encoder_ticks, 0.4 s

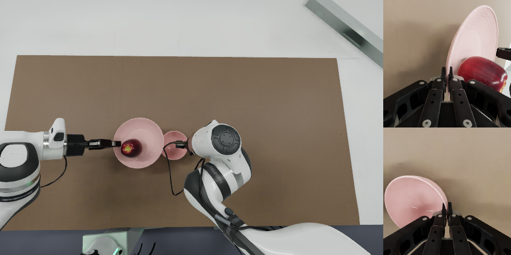R joints 17 18 19 -113 9 139 34, 496 7 65, 1 26 -97, -6 -96 -26, 5. L joints 2 1 -1 -134 -58 117 37, 501 285 103, 6 -75 -66, 5 -65 75, 6. Camera 465 3 759, 16 -2 -99, 0 -100 2
2243,2254,2269,759,2146,3630,2434,5,2070,2054,2037,526,1384,3384,2467,6

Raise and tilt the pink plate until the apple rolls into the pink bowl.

2241,2254,2267,756,2147,3636,2432,0,2071,2064,2038,530,1397,3391,2469,0
